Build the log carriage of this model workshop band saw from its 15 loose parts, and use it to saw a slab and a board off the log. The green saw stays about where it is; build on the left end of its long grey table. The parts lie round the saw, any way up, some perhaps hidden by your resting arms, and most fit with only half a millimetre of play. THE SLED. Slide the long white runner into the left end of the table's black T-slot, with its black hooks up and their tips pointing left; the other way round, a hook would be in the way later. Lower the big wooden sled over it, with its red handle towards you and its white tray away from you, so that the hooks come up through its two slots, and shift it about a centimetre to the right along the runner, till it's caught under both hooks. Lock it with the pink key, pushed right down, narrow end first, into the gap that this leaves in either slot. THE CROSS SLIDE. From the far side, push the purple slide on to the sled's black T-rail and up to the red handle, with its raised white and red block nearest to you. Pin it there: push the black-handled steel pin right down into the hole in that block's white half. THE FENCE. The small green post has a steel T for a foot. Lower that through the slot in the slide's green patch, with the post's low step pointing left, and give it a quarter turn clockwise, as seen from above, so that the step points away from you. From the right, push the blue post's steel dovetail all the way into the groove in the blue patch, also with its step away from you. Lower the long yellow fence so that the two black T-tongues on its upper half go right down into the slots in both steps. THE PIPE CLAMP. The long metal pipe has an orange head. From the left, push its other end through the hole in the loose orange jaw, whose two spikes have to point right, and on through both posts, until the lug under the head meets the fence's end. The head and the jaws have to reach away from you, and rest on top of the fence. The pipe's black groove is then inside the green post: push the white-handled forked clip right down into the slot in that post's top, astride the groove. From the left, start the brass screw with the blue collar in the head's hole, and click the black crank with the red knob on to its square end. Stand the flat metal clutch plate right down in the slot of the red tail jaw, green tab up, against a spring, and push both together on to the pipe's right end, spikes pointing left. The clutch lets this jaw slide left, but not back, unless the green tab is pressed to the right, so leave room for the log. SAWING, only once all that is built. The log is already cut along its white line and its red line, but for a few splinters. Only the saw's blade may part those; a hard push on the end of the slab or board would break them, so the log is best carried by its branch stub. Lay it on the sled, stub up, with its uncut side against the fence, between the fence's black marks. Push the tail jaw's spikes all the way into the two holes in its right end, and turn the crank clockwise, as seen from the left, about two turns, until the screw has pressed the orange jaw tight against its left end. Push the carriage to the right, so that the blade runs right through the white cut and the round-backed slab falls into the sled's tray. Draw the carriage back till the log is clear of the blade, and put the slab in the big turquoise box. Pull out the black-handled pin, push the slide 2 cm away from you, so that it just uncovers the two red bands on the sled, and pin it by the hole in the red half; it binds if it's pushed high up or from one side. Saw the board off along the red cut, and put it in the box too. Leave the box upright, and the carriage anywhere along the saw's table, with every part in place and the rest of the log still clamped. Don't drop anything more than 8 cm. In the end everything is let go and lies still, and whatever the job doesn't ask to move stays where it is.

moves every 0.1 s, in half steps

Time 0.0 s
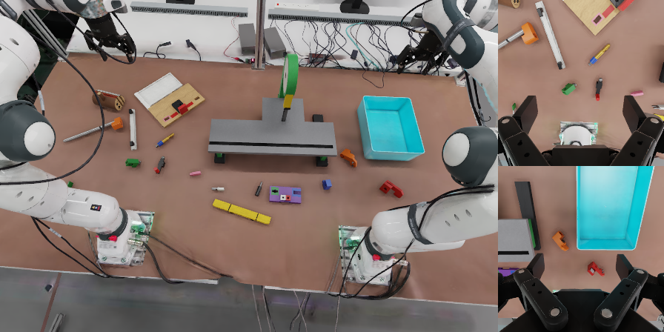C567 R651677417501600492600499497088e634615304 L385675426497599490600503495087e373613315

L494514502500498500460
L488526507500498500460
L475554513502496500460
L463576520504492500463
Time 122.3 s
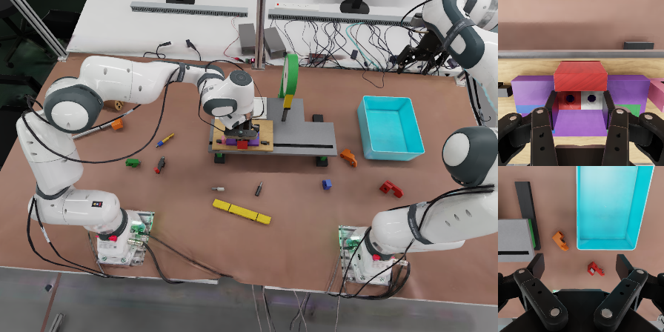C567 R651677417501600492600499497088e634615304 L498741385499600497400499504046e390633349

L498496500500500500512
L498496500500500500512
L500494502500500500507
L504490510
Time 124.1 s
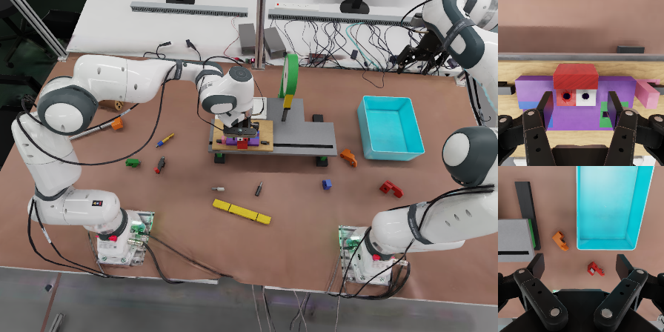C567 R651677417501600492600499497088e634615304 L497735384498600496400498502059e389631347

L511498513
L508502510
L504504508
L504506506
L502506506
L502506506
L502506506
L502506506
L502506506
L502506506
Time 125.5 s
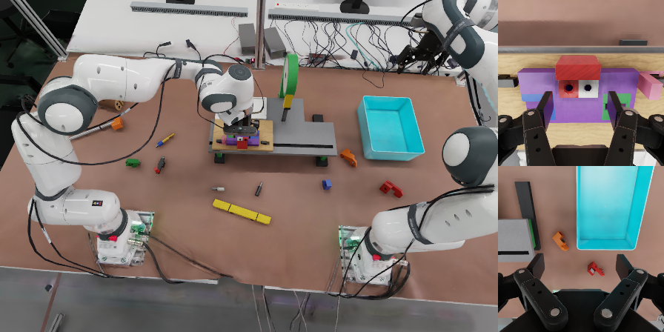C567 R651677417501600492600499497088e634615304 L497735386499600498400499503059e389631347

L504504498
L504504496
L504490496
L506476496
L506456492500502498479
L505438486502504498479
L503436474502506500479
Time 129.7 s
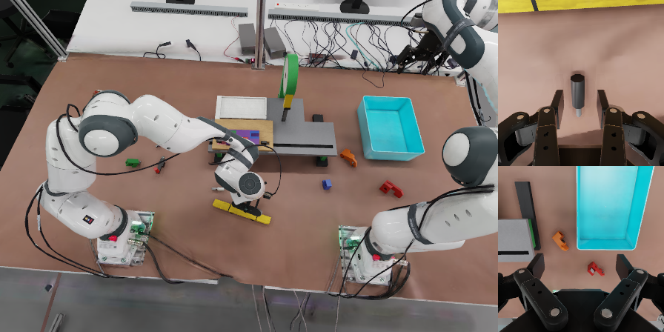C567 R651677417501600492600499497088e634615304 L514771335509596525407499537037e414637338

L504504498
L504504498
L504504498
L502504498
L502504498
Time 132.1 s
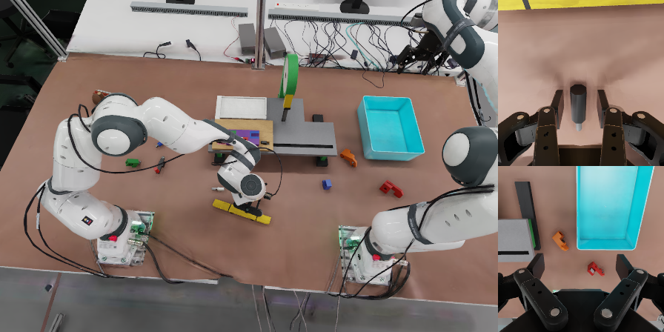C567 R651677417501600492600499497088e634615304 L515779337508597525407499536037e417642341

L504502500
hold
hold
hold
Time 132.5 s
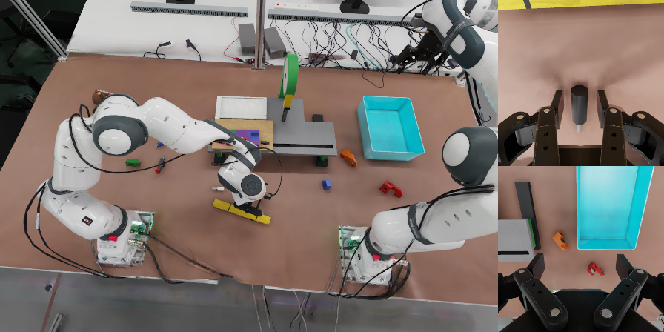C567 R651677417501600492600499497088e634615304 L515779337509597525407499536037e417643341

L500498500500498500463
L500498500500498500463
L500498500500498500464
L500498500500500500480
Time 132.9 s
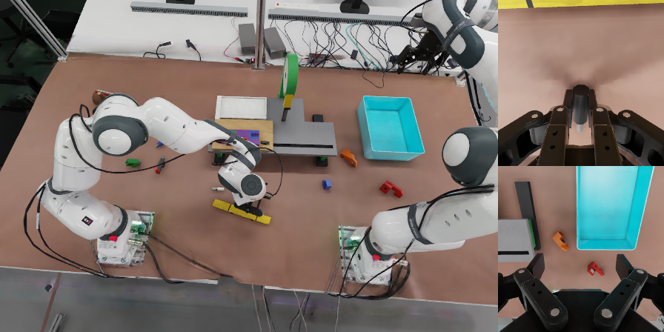C567 R651677417501600492600499497088e634615304 L515779337509597525406500535017e417643341

L498500500500500500484
L498500500500500500484
L498500500500500500484
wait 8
L498484498
L498468498
L498450500500496500490
L498432502502492500490
L497422510504478496490
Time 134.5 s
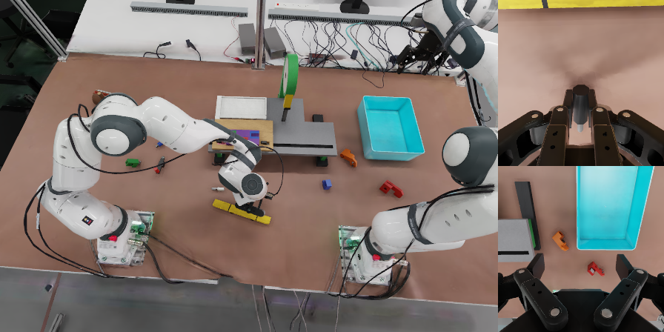C567 R651677417501600492600499497088e634615304 L517776336510597524406502533017e417641340

L495418516508466496490
L495414520510450492490
L499410520511440489490
L507404522513430483490
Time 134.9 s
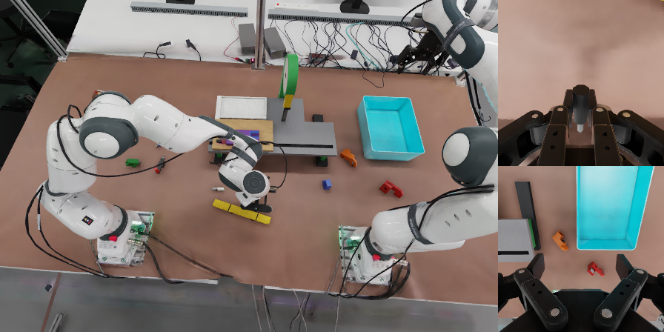C567 R651677417501600492600499497088e634615304 L519766338510595529401508509017e415637336

L515400525515426481490
L521398527517422477490
L524400531517422475490
L528404535517422473490
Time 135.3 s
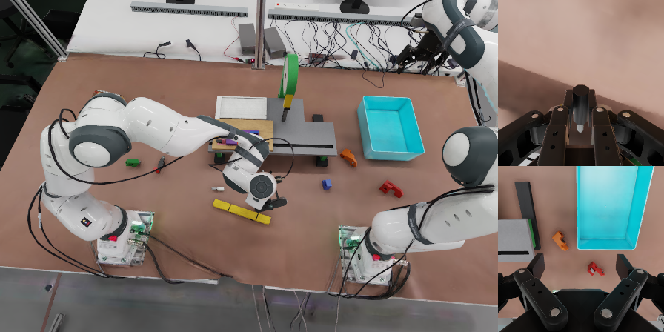C567 R651677417501600492600499497088e634615304 L524754341510591539407522472017e415633330

L528408537517422471490
L530410539516422467490
L532412538516424465490
L530412541518426463490
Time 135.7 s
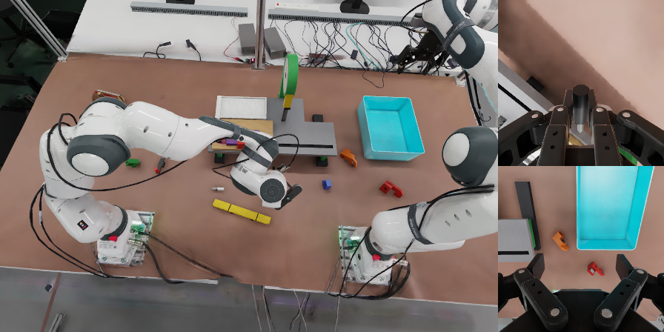C567 R651677417501600492600499497088e634615304 L530743346509586549430541441016e417632325

L528410543518426461490
L522408549520430459490
L519406553522432457490
L505408558522434455490
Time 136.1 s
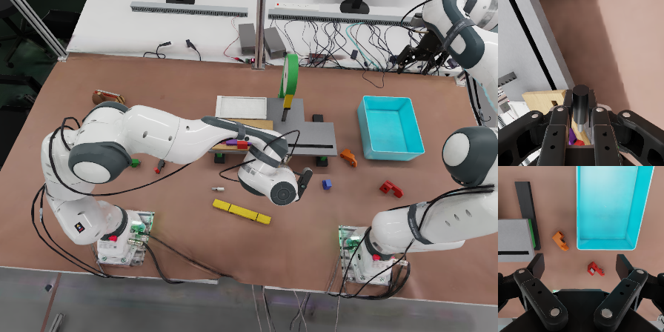C567 R651677417501600492600499497088e634615304 L535732352508580560467559426016e419632321

L491410561524436455490
L473416561524438453490
L457420564524438451490
L441428561523440447490
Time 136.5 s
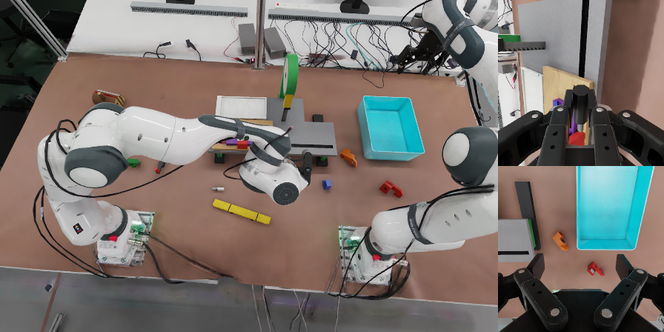C567 R651677417501600492600499497088e634615304 L535722360508572569509569428016e418630318

L425434560525442445490
L409446557527446445490
L396452551527448445490
L390458548529450442490
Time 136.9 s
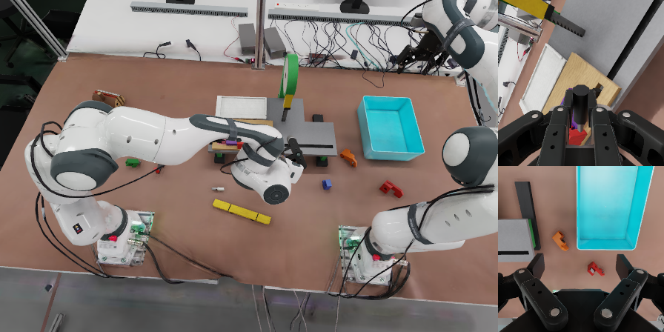C567 R651677417501600492600499497088e634615304 L527716369507561579549567444016e413626315

L388460546529452440490
L386464546529454436490
L386466546529456436490
L386472546529460434490
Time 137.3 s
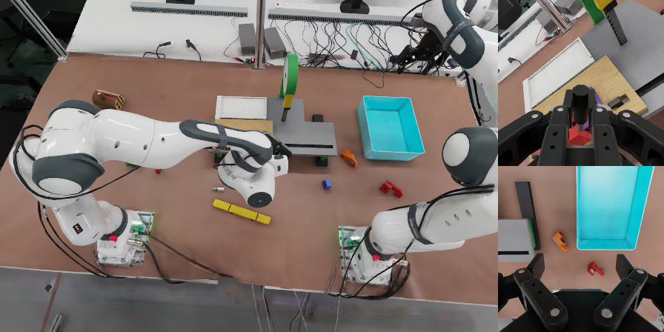C567 R651677417501600492600499497088e634615304 L515714375506548587581549468017e408622312

L386476546529462434490
L392484543527466437490
L398492541525470439490
L414500534521476447490
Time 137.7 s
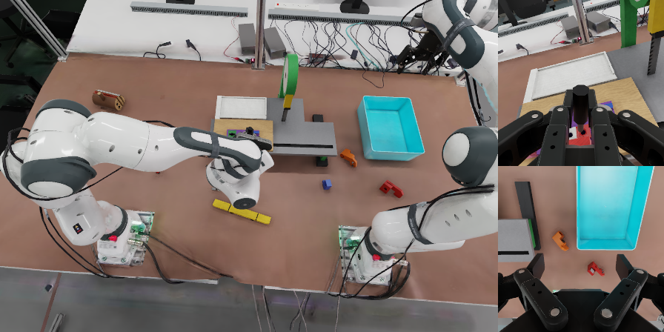C567 R651677417501600492600499497088e634615304 L504714381505535593597519488017e404620310

L427506528520480455490
L443508521516486467490
L457508516513490477490
L469518512509494488490
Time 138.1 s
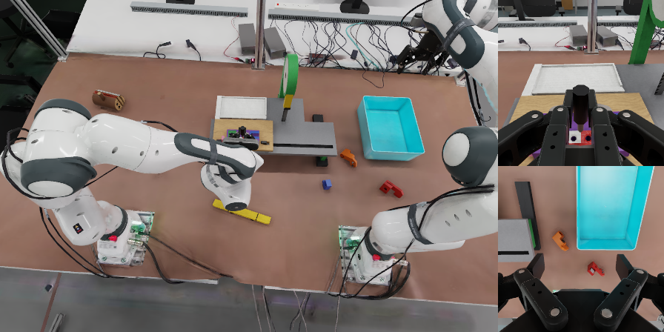C567 R651677417501600492600499497088e634615304 L498717383505529596600501495017e404620311

L476528509506496496490
L480530509504496502490
L484528509504496504490
L487518511504496504490
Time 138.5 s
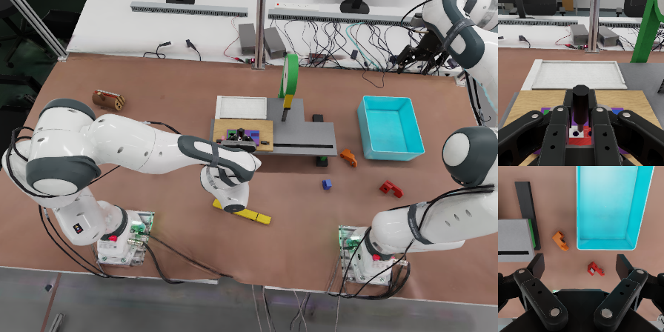C567 R651677417501600492600499497088e634615304 L496721383505528596600499495017e406620312

L488508509504498504490
L490502508e506502496
L490496508
L490496506
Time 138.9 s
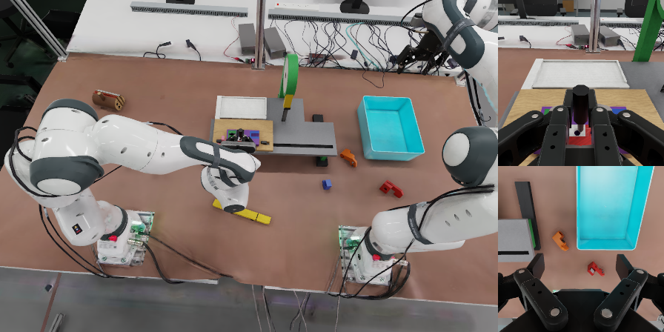C567 R651677417501600492600499497088e634615304 L496722384504527596600499496017e407621312

L492496504
L492496504
L492496506
L492496506
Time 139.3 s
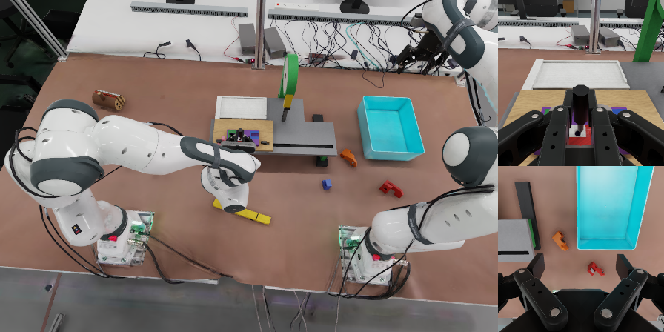C567 R651677417501600492600499497088e634615304 L496722384504527596600499496017e407621312

L494496504
L496496502
L496496500
L496496500
L496496500
L496496500
L496496500
L496496500
L496496500
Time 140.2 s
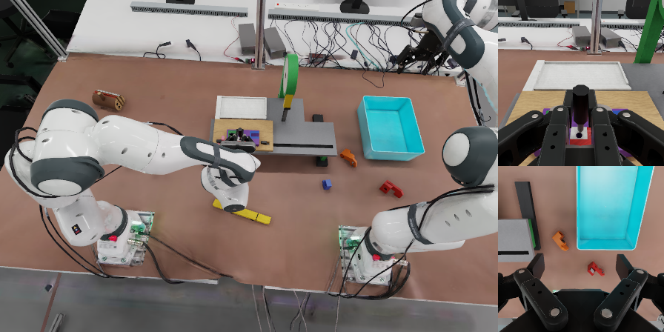C567 R651677417501600492600499497088e634615304 L495722384504526596600499496017e407621312

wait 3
L496502500
L496504502498498500490
L496504502
L496504500
L498504500
L498504498
L498504498
L498504498
L498504498
L498504498
L498504498
L498504498
L498504498
L498504498
L500504498
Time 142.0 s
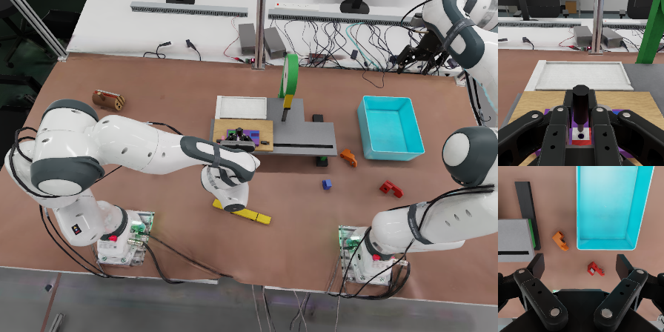C567 R651677417501600492600499497088e634615304 L495722385503526596600500497017e407621312

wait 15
L500504502
L500510502
L500514502
L500518502
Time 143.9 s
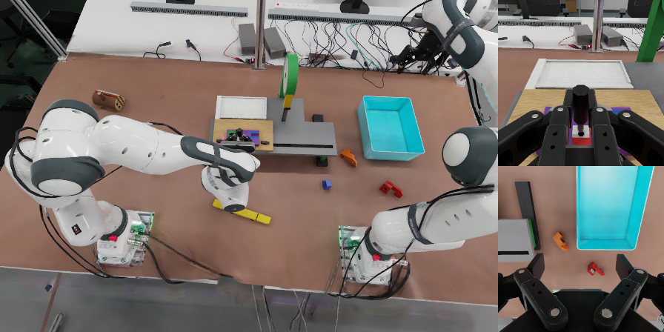C567 R651677417501600492600499497088e634615304 L495723384503527596600500497017e407621312

L500520502
L502522502
L502516504
L502512504
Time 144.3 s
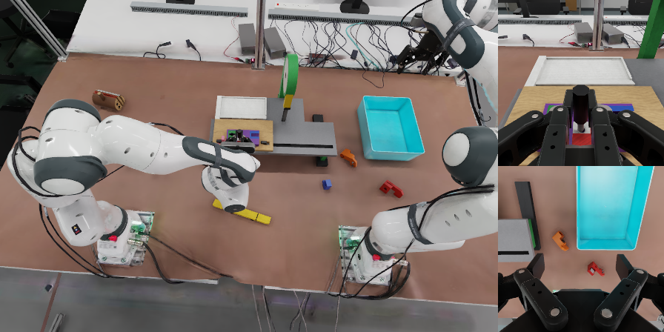C567 R651677417501600492600499497088e634615304 L495725384503528596600500497017e408622312

L502510504
L502510504
L502510504
L502510504
L502510504
L502510504
L500508504
L500504502
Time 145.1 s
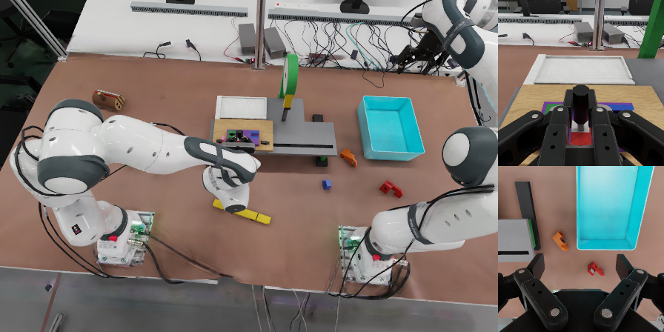C567 R651677417501600492600499497088e634615304 L495726385502528596600499498017e409622313

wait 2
L500494500
L500494500
L500494500
L500494502
L500494500
L500494500
L500498502
L500502500
L500508500
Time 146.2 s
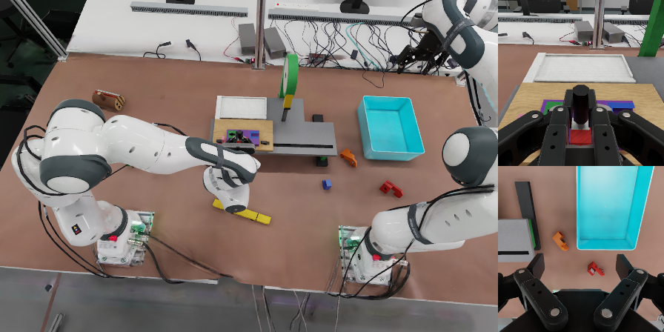C567 R651677417501600492600499497088e634615304 L495727385502528596600500498016e409623314

L500512502
L500510502
L500512502
L500510502
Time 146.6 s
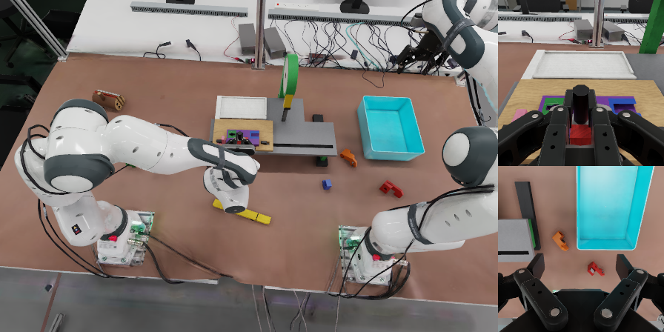C567 R651677417501600492600499497088e634615304 L495729384503528596600499497016e411624314

L500510502
L500508502
L500506502
hold
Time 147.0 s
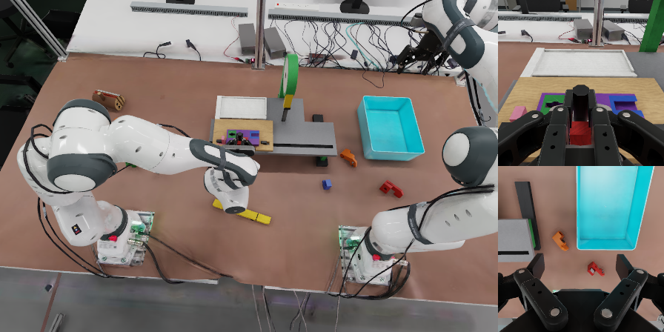C567 R651677417501600492600499497088e634615304 L495731385503527596600499497016e411624315

hold
hold
L500498500500500500514
L500496500500500500512
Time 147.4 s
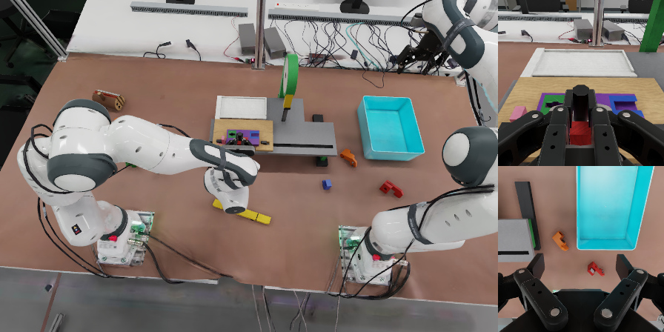C567 R651677417501600492600499497088e634615304 L495731384503527596600499497020e411624315

L500496500500500500512
L500496500500500500505
L500492494
L499490486
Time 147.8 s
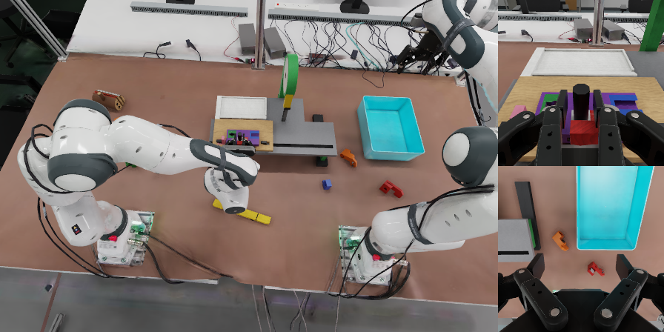C567 R651677417501600492600499497088e634615304 L495731384503528596600500497029e412624315

L499488480
L497486478
L495484476
L491486478
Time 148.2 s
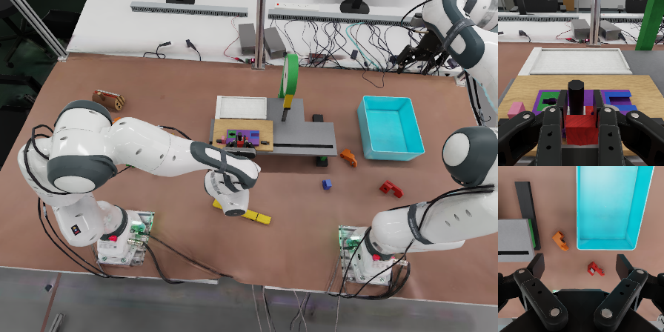C567 R651677417501600492600499497088e634615304 L496731382504527596600500496029e412624314

L489484479
L487484477
L485484481
L485484483
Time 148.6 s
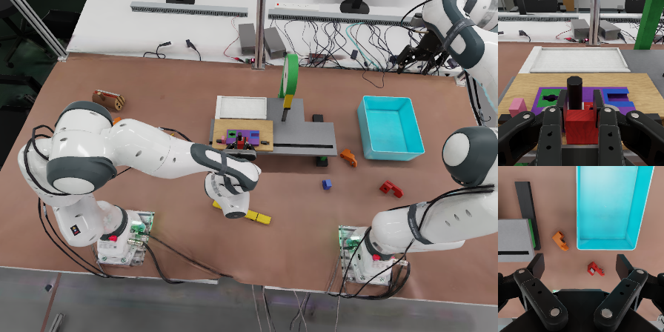C567 R651677417501600492600499497088e634615304 L496731380504527596600500496029e412624314

L485484487
L486484491
L484484491
L484484491
L484484491
L484484491
L484484491
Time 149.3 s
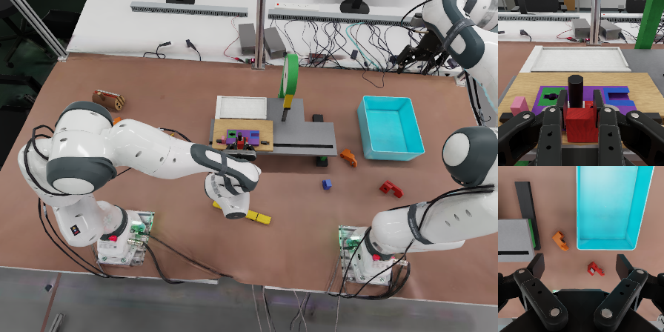C567 R651677417501600492600499497088e634615304 L496731380503527596600500497029e412624313

L488484491
L490484495
L490486497
L490492499
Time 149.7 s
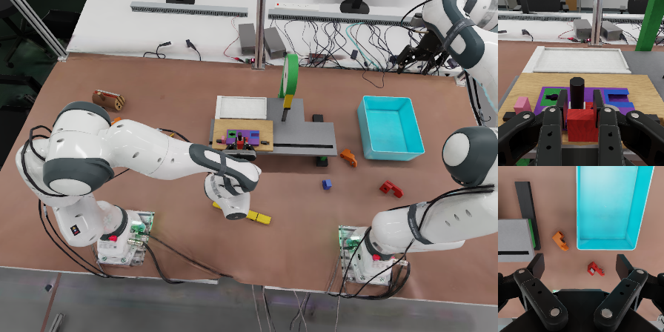C567 R651677417501600492600499497088e634615304 L496729379503527596600499498029e411624313

L490496499
L490496499
L492496498
L492496498
L492496498
L492496498
L492496498
L492496500
L494496500
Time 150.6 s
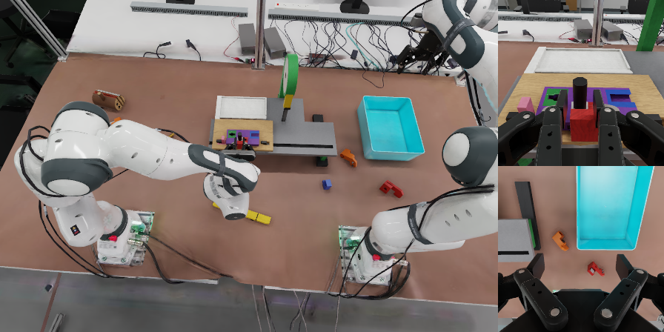C567 R651677417501600492600499497088e634615304 L495729379503527596600499498029e411623312

L496496500
hold
hold
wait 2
L499498488
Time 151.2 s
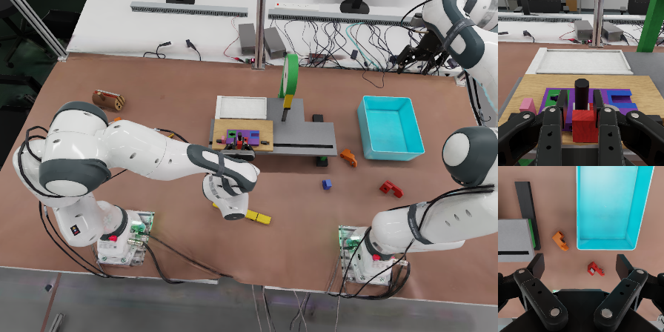C567 R651677417501600492600499497088e634615304 L494728379503527596600499498029e410623312

L499492472
L490480460498502494514
L480468453496502490514
L458450452493500480513
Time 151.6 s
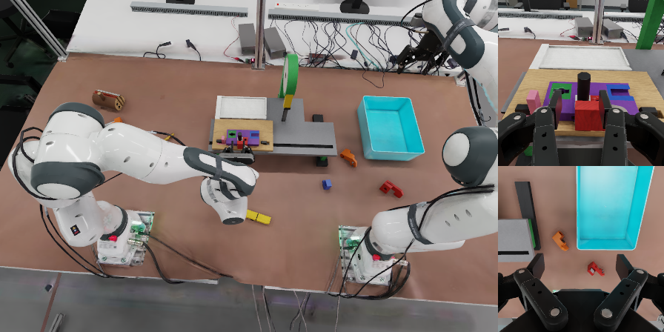C567 R651677417501600492600499497088e634615304 L493727373503529596600497498042e407621309

L438438455491500472500
L428432466488500469500
L423432478490502468500
L423434486491502470500
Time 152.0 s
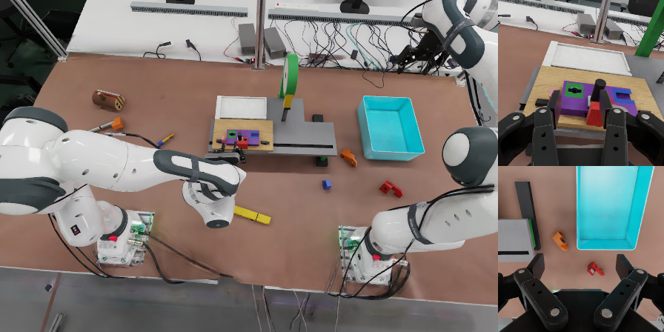C567 R651677417501600492600499497088e634615304 L484719368506534594599484499042e392614299

L425440490491500472500
L425444492489500473500
L428444494489498471500
L428442498487498471500
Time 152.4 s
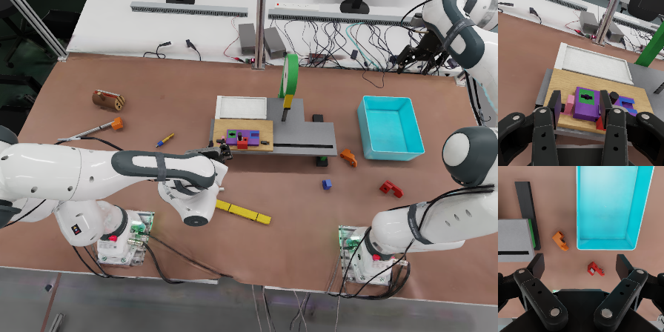C567 R651677417501600492600499497088e634615304 L473711366510538592596472501042e375612288

L426438498487498471500
L426436498487500471500
L426436496489500471500
L428436494489502473500
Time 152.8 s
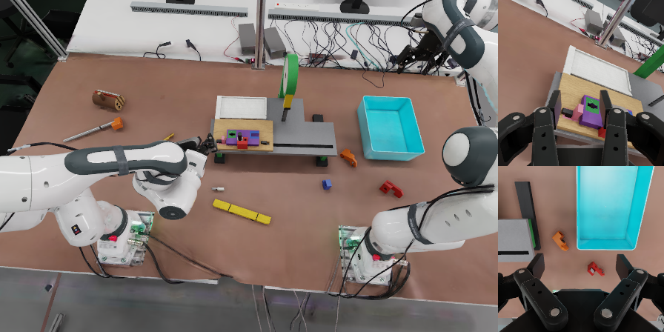C567 R651677417501600492600499497088e634615304 L462704367513542590591458506042e356614278

L427436490487502475500
L429436490487502477500
L429434490487502477500e351580453
L431434489487502475500
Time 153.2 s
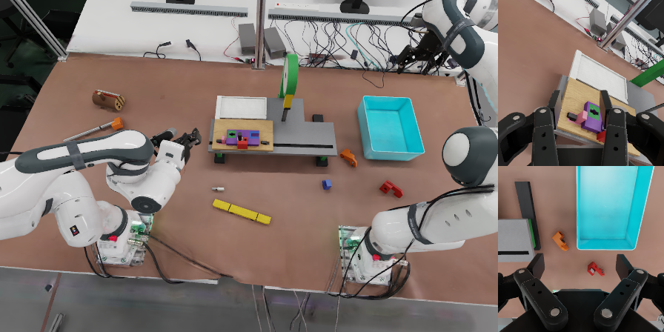C567 R651677417501600492600499497088e634615304 L451696367516547587585448512042e337623271

L431434491487504475500
L431434491487504475500
L431436489487504475500
L431438489487502475500
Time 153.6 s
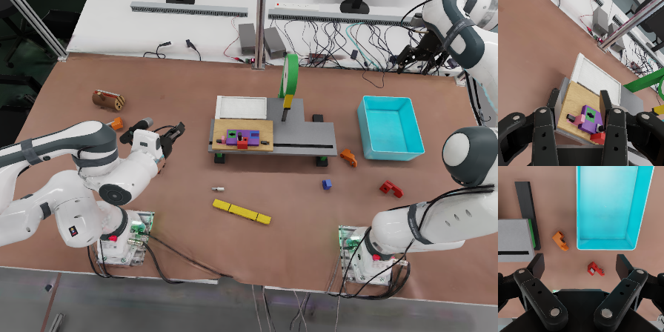C567 R651677417501600492600499497088e634615304 L441688367521551584577439518042e320636267

L429438490487502475500
L425438492487500477500e385644514
L425438492487500477500e395646519
L425442490485500477500
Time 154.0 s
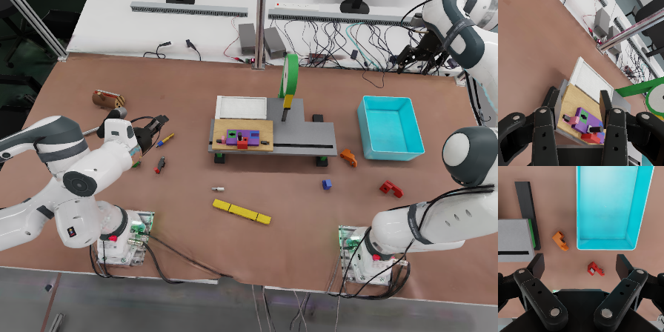C567 R651677417501600492600499497088e634615304 L431679367525554581568431525042e306654266

L427444490485502477500
L435452491487502481500
L442456495489502483500
L448460495489502487500
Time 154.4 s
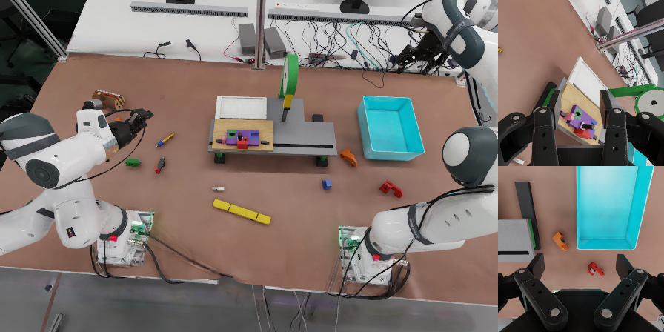C567 R651677417501600492600499497088e634615304 L421673366529556577560426531042e298670266

L452460496489502487500
L452458498489500489500
L450452500489500487500
L442450503489500487500
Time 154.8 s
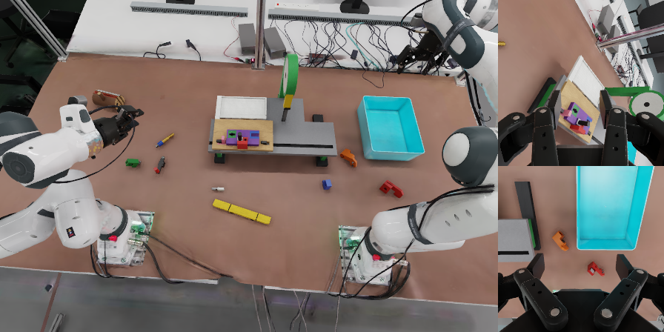C567 R651677417501600492600499497088e634615304 L416670365532558575554424536042e296679266

L436448505487498487500
L432450505487498485500e501546480
L428450506487498485500e508542470
L412450506485496483500
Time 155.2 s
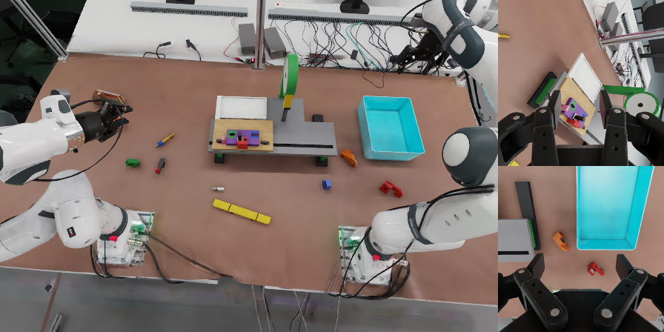C567 R651677417501600492600499497088e634615304 L409666364536562570549424542042e297684262

L392448507485492479500
L378450510487488477500e633518309
L371454516491484476500e643518323
L377472514493484478500
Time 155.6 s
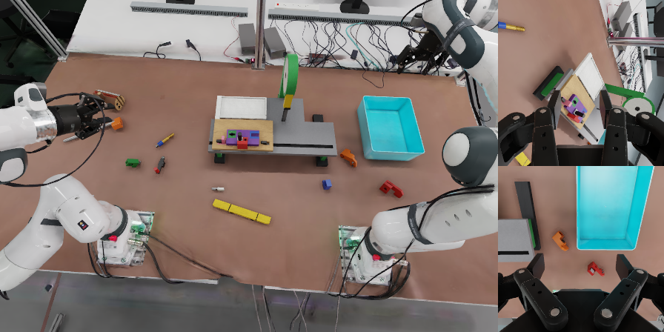C567 R651677417501600492600499497088e634615304 L395664365539566564540425553042e313685239

L392488505491488476500
L410510498489492475500e610520420
L416530494487494473500
L420560494483492473500
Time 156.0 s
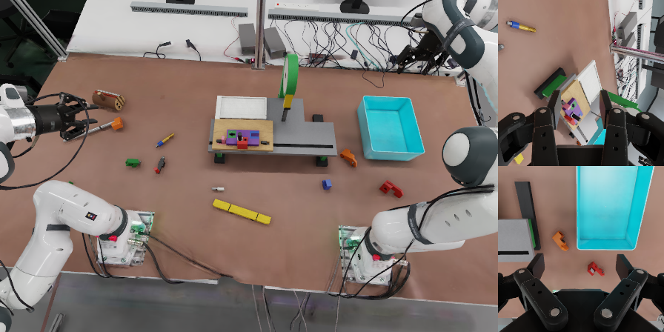C567 R651677417501600492600499497088e634615304 L382668366543567561527427562042e331686225

L424584494479490471500
L442578495483490475500
L458562494487492479500e592492467
L468544496491494484500e593476471
